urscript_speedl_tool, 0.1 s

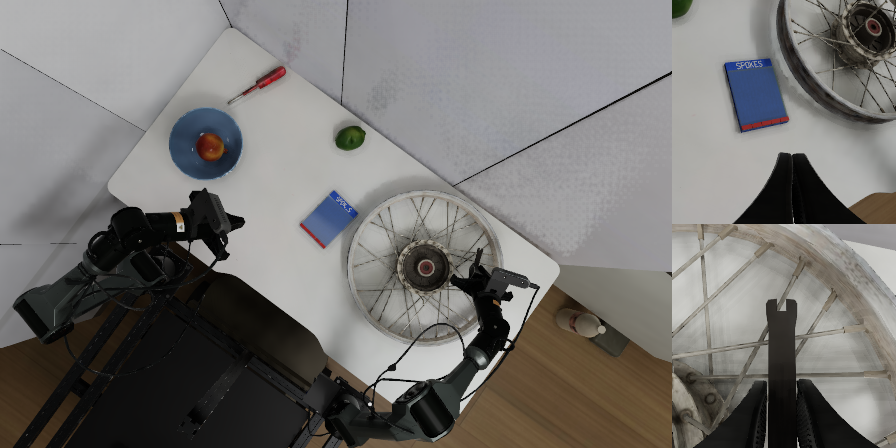R 375 1262 -55, 6 78 62, 94 16 -29, 13. L -205 1018 55, 69 71 9, 46 -34 -82, 0. Camera 1371, 0 100 5, 100 0 0

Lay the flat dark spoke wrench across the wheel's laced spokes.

speedl(in_tool([-0.038, 0.010, 0.044, -0.02, 0.01, -0.02]), a=5) # right
rq_move(255) # right
speedl(in_tool([0.000, 0.000, 0.000, 0.00, 0.00, 0.00]), a=5) # left
rq_move(255) # left
